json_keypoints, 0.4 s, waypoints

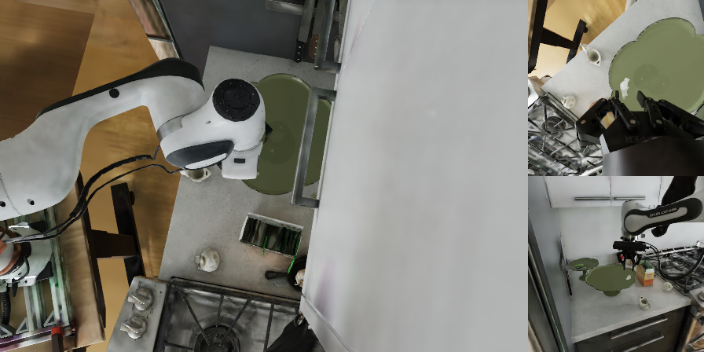R 682 50 177, 0 0 -100, 88 47 0, 46. Camera 669 -170 1071, 5 18 -98, 97 -25 0
{"arm": {"points": [682.8, 49.9, 297.2, 653.0, 34.3, 177.3, 711.7, 65.2, 177.1]}}

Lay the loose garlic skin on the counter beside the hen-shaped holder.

{"arm": {"points": [686.0, 50.3, 238.6, 656.2, 34.5, 118.6, 715.7, 65.4, 118.5]}}
